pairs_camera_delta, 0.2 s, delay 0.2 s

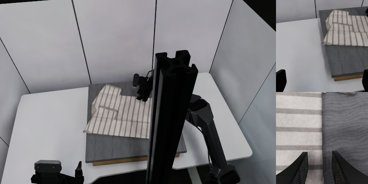R 7 17 1213, -47 47 75, 10 -81 58, 30. L -256 254 792, 1 -36 93, 100 3 0, 99. Camera 1049, 0 -66 -75

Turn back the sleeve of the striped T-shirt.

R: position x=-8 y=+6 z=+9 rotation rx=+0.9 ry=+0.0 rz=+0.1 grip=-6 | L: position x=+0 y=+0 z=+0
